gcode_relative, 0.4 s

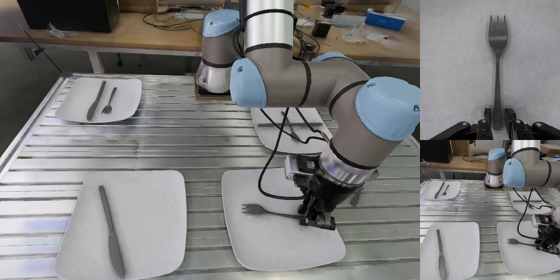R 524 154 21, 0 0 -100, -98 20 0, 22. Camera 748 -104 483, -70 10 -71, 6 100 7

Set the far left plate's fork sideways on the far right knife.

G91 G1 X0.2 Y-0.2 Z-0.3 A0.0 B0.0 C0.0 S0.0
